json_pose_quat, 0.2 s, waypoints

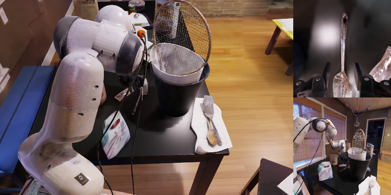R 604 -49 93, -7 -21 -97, 9 97 -22, 41. Camera -227 -269 903, 69 13 -71, 19 -98 0
{"arm": {"position": [0.604, -0.049, 0.093], "rotation": [0.030, -0.046, -0.992, 0.109], "gripper": 0.041}}

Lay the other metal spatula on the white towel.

{"arm": {"position": [0.610, -0.049, 0.091], "rotation": [0.026, -0.055, -0.992, 0.108], "gripper": 0.040}}
